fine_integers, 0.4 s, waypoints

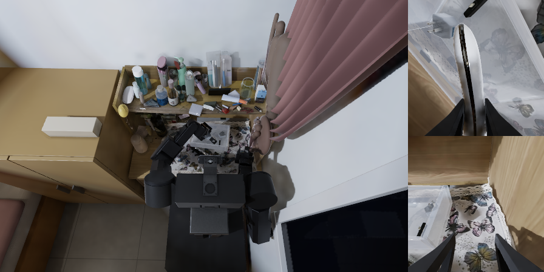R 323 -214 141, 93 -9 -36, -10 -100 0, 45. L 452 19 109, 42 -20 -89, -64 63 -44, 23. Camera -193 27 1303, 46 0 -89, 2 -100 1
32280,-21387,14101,25425,-1232,17424,4501,45198,1858,10899,-11185,25446,-5124,2292

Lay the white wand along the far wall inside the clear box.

32280,-21382,14102,25416,-1214,17413,4608,47549,2600,7884,-15327,23787,-3452,1058
